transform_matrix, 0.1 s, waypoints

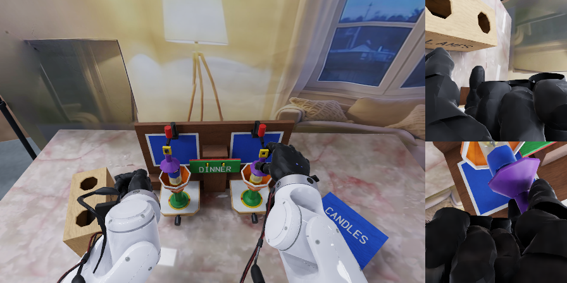R 479 -120 280, 58 69 -44, -75 66 4, 10, tips -8 -138 176, -8 -163 177, -18 -134 104, -4 -136 98, 14 -135 95. L 392 237 203, -1 59 -81, 100 -3 -3, 28, tips 9 134 195, 10 173 183, 1 131 108, 14 131 99, 30 132 94. Camera 84 -9 723, 71 2 -70, 3 -100 0
right matrix: -0.313 -0.754 0.578 0.479 -0.310 0.656 0.688 -0.120 -0.898 0.036 -0.439 0.280; gripper: 0.010; thumb: -0.008 -0.138 0.176; index: -0.008 -0.163 0.177; middle: -0.018 -0.134 0.104; ring: -0.004 -0.136 0.098; little: 0.014 -0.135 0.095
left matrix: 0.037 0.999 -0.008 0.392 0.806 -0.025 0.592 0.237 0.591 -0.028 -0.806 0.203; gripper: 0.028; thumb: 0.009 0.134 0.195; index: 0.010 0.173 0.183; middle: 0.001 0.131 0.108; ring: 0.014 0.131 0.099; little: 0.030 0.132 0.094

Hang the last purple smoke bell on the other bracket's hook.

right matrix: -0.311 -0.749 0.585 0.482 -0.312 0.662 0.682 -0.123 -0.898 0.030 -0.440 0.281; gripper: 0.000; index: -0.009 -0.163 0.178
left matrix: 0.041 0.999 0.001 0.392 0.809 -0.034 0.587 0.237 0.587 -0.023 -0.809 0.203; gripper: 0.030; thumb: 0.010 0.135 0.194; index: 0.011 0.172 0.182
